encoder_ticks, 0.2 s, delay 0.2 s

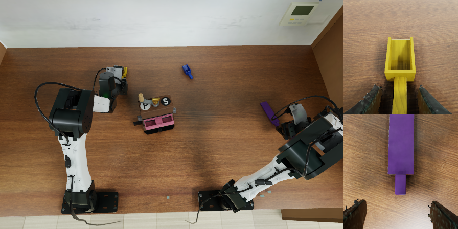R joints -57 115 76 -43 -28 -72, 281 -533 52, 45 15 -88, 30 -95 0, 63. L joints -7 131 65 36 1 3, 554 185 13, 86 -12 -50, -15 -99 -2, 38. Camera -46 -36 878, 43 -2 -90, -2 -100 2
1398,3358,2915,1561,1733,1231,63,1971,3543,2787,2463,2063,2077,38

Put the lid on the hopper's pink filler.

1398,3358,2915,1561,1733,1231,64,1990,3402,2672,2436,2102,2093,39
